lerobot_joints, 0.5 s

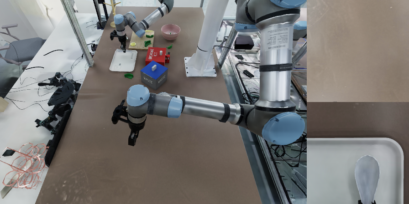R joints 48 -31 48 -74 121 54, 693 -154 56, 0 0 -100, -4 -100 0, 16. L joints -92 -84 -104 -90 -133 7, 475 804 275, 11 5 -99, -21 -97 -7, 87. Camera 377 1125 1005, 2 -58 -81, -100 -3 0
{"right_j1.pos": 48.4, "right_j2.pos": -31.4, "right_j3.pos": 48.4, "right_j4.pos": -73.5, "right_j5.pos": 121.4, "right_j6.pos": 53.9, "right_grip.pos": 18, "left_j1.pos": -91.6, "left_j2.pos": -84.5, "left_j3.pos": -104.3, "left_j4.pos": -89.7, "left_j5.pos": -133.2, "left_j6.pos": 7.3, "left_grip.pos": 99}

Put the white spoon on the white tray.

{"right_j1.pos": 48.2, "right_j2.pos": -31.1, "right_j3.pos": 47.7, "right_j4.pos": -72.9, "right_j5.pos": 121.4, "right_j6.pos": 54.0, "right_grip.pos": 0, "left_j1.pos": -91.6, "left_j2.pos": -84.5, "left_j3.pos": -104.3, "left_j4.pos": -89.7, "left_j5.pos": -133.2, "left_j6.pos": 7.3, "left_grip.pos": 99}
